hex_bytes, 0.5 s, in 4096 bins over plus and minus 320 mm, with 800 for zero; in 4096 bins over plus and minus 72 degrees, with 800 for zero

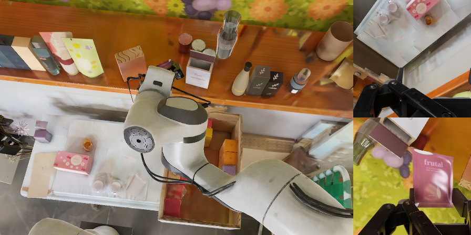R -35 771 465, 12 55 82, -87 46 -18, 55. L -465 831 280, 24 95 20, -62 0 79, 87. Camera 1350, 0 93 37, 100 0 0

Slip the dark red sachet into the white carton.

76F6009A68957D6B36D4B800800800800800800018
